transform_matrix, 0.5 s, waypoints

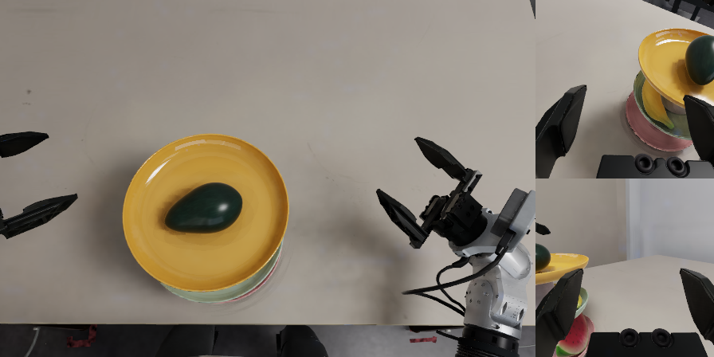R 294 -192 218, 54 77 35, 82 -57 -2, 81. L 259 205 250, 55 -79 -29, -82 -58 2, 81. Camera 89 -42 685, 37 2 -93, 6 -100 0
right matrix: -0.182 0.823 0.539 0.294 -0.295 -0.568 0.768 -0.192 0.938 -0.019 0.346 0.218; gripper: 0.081
left matrix: 0.184 -0.817 0.546 0.259 -0.227 -0.576 -0.785 0.205 0.956 0.021 -0.292 0.250; gripper: 0.081

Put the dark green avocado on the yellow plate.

done
